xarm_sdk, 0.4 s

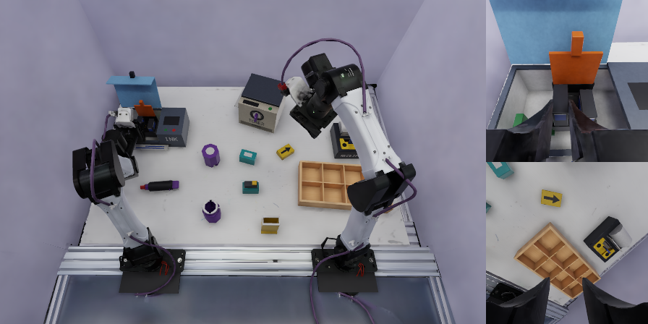R 332 -204 260, 29 3 -96, 70 -69 19, 47. L 480 408 84, 99 -4 -11, -4 -100 0, 20. Camera -150 10 957, 47 1 -88, 0 -100 -1
right.set_servo_cartesian([332.3, -204.3, 259.5, 168.7, -12.9, 48.2])
right.set_gripper_position(465)
left.set_servo_cartesian([479.7, 408.3, 84.1, 178.7, -83.4, -0.8])
left.set_gripper_position(197)

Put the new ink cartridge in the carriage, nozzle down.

right.set_servo_cartesian([332.3, -204.3, 259.6, 168.7, -12.9, 48.2])
left.set_servo_cartesian([479.1, 407.4, 74.6, 182.0, -88.1, -3.6])
left.set_gripper_position(0)
